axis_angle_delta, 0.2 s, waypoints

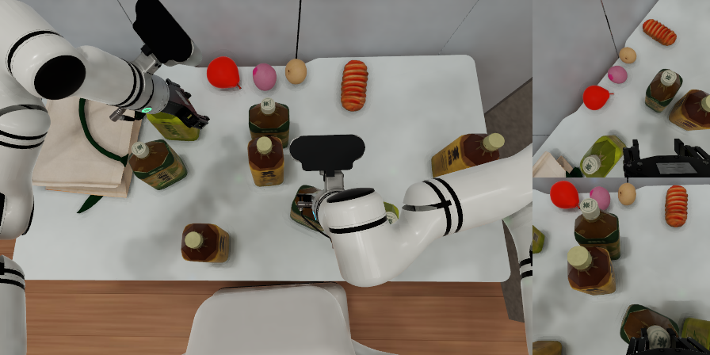R 284 -82 193, 26 0 -96, -2 -100 0, 30. L 440 149 276, 29 -20 -94, -79 -60 -12, 53. Camera 155 -6 848, 25 4 -97, -1 -100 -4

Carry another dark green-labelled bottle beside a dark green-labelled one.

right position: -0.2 0.0 0.6; rotation: -0.34 0.92 0.17 0.1; gripper: 0.0
left position: -1.2 4.7 1.3; rotation: 0.92 -0.05 0.38 3.8; gripper: 5.4
